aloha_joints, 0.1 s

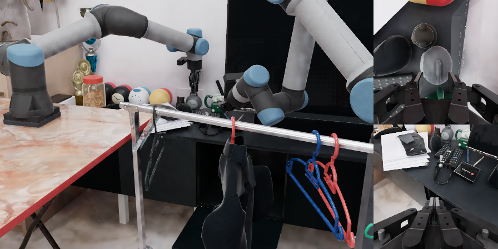R joints -123 -41 123 -222 -107 14, 288 -48 739, 64 45 -62, 57 -82 0, 1. L joints -214 -17 37 -111 -89 -124, 806 215 677, 3 0 -100, 100 -1 3, 40. Camera -1286 -336 1213, 91 26 -32, 27 -96 0
[-3.741, -0.305, 0.641, -1.938, -1.553, -2.163, 0.47, -2.152, -0.717, 2.148, -3.870, -1.866, 0.240, 0.01]

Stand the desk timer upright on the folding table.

[-3.737, -0.303, 0.640, -1.938, -1.553, -2.160, 0.42, -2.152, -0.717, 2.148, -3.870, -1.866, 0.240, 0.00]
